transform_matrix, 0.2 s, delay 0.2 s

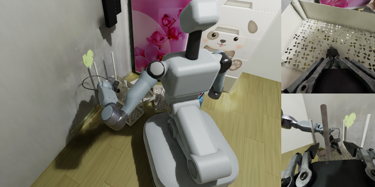R 241 222 487, -8 100 0, 100 8 -1, 81. L 315 415 290, 53 -36 -77, -57 -82 -1, 0. Camera -652 442 1299, 66 -15 -74, -23 -97 0
right matrix: 0.007 0.997 -0.078 0.241 -0.001 0.078 0.997 0.222 1.000 -0.007 0.001 0.487; gripper: 0.081
left matrix: 0.629 -0.567 0.532 0.315 -0.441 -0.824 -0.357 0.415 0.640 -0.010 -0.768 0.290; gripper: 0.000

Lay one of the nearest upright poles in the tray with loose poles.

right matrix: 0.005 0.997 -0.076 0.228 -0.002 0.076 0.997 0.223 1.000 -0.005 0.002 0.485; gripper: 0.010
left matrix: 0.650 -0.560 0.514 0.310 -0.441 -0.828 -0.345 0.418 0.619 -0.002 -0.785 0.281
